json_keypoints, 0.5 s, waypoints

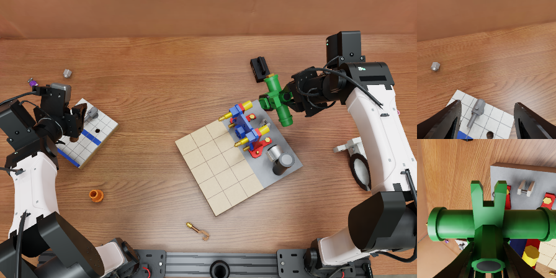R 394 -163 221, 32 44 -84, -78 -38 -49, 26. L 387 381 190, 83 -16 -53, -21 -98 -4, 49. Camera 25 33 888, 36 0 -93, 0 -100 0
{"right": {"points": [355.8, -216.0, 321.3, 411.8, -154.2, 232.0, 375.7, -171.6, 209.3]}, "left": {"points": [286.7, 399.8, 253.6, 379.7, 347.3, 188.9, 393.9, 414.7, 191.4]}}

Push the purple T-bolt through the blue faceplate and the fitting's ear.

{"right": {"points": [412.5, -178.1, 269.1, 409.9, -145.3, 153.2, 392.4, -154.9, 152.6]}, "left": {"points": [368.2, 509.3, 182.5, 474.4, 502.5, 117.4, 453.7, 567.6, 112.8]}}
